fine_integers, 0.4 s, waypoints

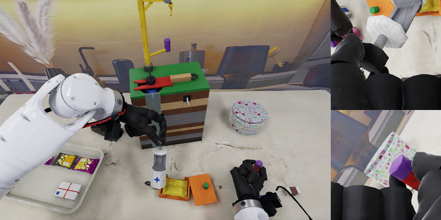R 381 -285 76, 57 -82 -11, -82 -57 0, 17, tips -27 -129 205, -15 -145 199, -30 -119 117, -5 -123 123, 0 -119 94. L 400 16 210, -49 -73 -48, 79 -14 -60, 24, tips -3 122 219, 1 151 207, -11 112 130, -3 124 111, 16 121 105. Camera 71 -10 673, 69 2 -72, -2 -100 -4
38084,-28482,7593,17462,-9100,15617,1711,-2744,-12948,20499,-1538,-14515,19895,-2957,-11898,11659,-503,-12298,12267,25,-11873,9412,39966,1560,21028,16893,19821,-15353,2350,-258,12175,21913,63,15069,20654,-1095,11248,13017,-317,12357,11083,1638,12116,10525

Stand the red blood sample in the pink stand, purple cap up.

38111,-28483,6245,17452,-9067,15635,0,-2747,-12951,20498,-1562,-14568,19930,-2963,-11904,11655,-503,-12298,12266,19,-11883,9405,39948,1557,21023,16905,19819,-15368,0,-298,12190,21915,36,15124,20686,-1096,11249,13016,-318,12358,11083,1638,12117,10525
